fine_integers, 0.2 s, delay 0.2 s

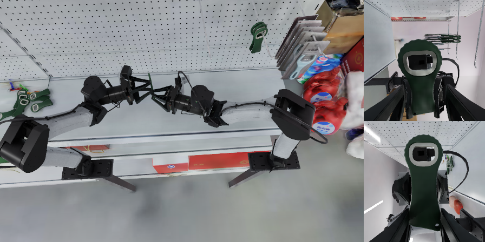R 213 86 240, 35 94 -3, -3 -2 -100, 36. L 248 109 242, 19 -98 2, -1 2 100, 52. Camera -187 -3 928, 39 -1 -92, -4 -100 -1
21265,8603,24029,-15757,3026,-2554,3583,24817,10866,24185,15407,1485,1534,5190

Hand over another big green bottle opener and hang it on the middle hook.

20945,5435,24137,-15920,2635,-3689,0,26548,15544,23247,15930,2760,1822,5248
